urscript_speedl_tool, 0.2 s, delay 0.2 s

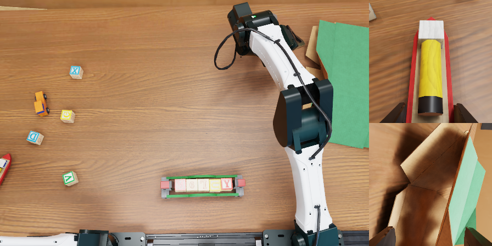R 295 755 480, 83 51 24, 48 -86 17, 50. L -553 858 108, 23 60 76, 95 2 -30, 34. Camera 882, -1 94 33, 100 1 0

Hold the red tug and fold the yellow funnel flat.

speedl(in_tool([0.014, 0.023, 0.044, -0.26, 0.01, 0.26]), a=5) # right
rq_move(126) # right
speedl(in_tool([0.000, 0.000, 0.000, 0.00, 0.00, 0.00]), a=5) # left
rq_move(255) # left
